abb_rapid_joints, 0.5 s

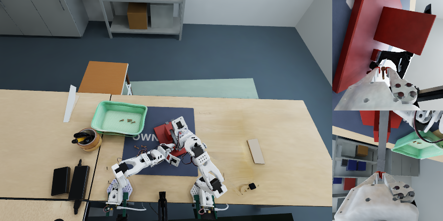R joints -38 -33 3 59 91, 202 -49 200, 73 44 -53, -53 85 -2, 0. L joints 51 6 37 -18 17, 190 -53 59, 54 -72 -44, 45 -20 87, 9. Camera -103 -3 871, 52 -1 -85, 2 -100 2
T_ROB_R: MoveAbsJ [-37.6,-33.2,3.0,58.7,90.5], vmax, fine, tool0;
T_ROB_R: g_MoveTo 0.0;
T_ROB_L: MoveAbsJ [50.6,6.0,36.7,-18.1,16.8], vmax, fine, tool0;
T_ROB_L: g_MoveTo 9.4;

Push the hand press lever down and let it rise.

T_ROB_R: MoveAbsJ [-36.9,-25.2,12.3,39.8,90.3], vmax, fine, tool0;
T_ROB_L: MoveAbsJ [50.6,5.9,36.7,-18.1,16.8], vmax, fine, tool0;
T_ROB_L: g_MoveTo 0.0;
